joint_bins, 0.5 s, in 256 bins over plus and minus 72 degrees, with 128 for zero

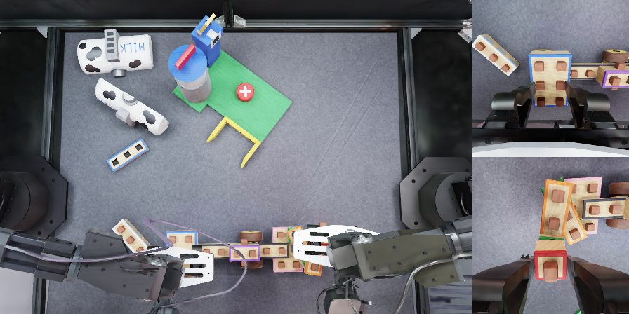R joints 15 -10 26 -3 71 -73, -66 -177 144, 1 1 -100, 3 100 1, 31. L joints -17 8 10 -1 72 74, -107 101 120, -2 0 -100, 2 -100 0, 45. Camera 2 -9 844, 12 0 -99, 0 -100 0

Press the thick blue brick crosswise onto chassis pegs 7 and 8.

128 128 128 128 128 128 0 128 129 129 128 126 128 0
